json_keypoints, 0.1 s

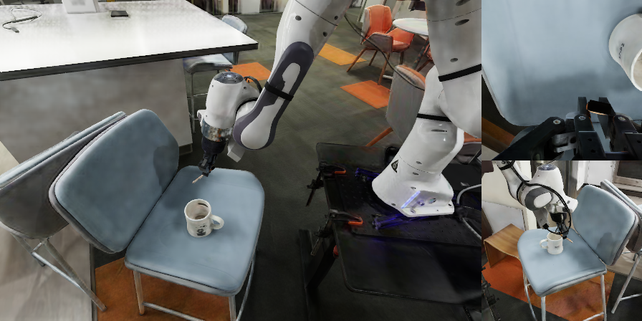R 612 -27 179, 21 -1 -98, 23 97 4, 17. Camera 468 526 750, 4 -74 -68, -99 -9 4
{"arm": {"points": [586.3, -26.1, 296.5, 607.7, -44.7, 178.5, 616.2, -9.2, 180.1]}}

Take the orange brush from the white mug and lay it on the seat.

{"arm": {"points": [583.7, -49.1, 258.9, 620.5, -52.9, 144.3, 620.0, -32.5, 145.3]}}
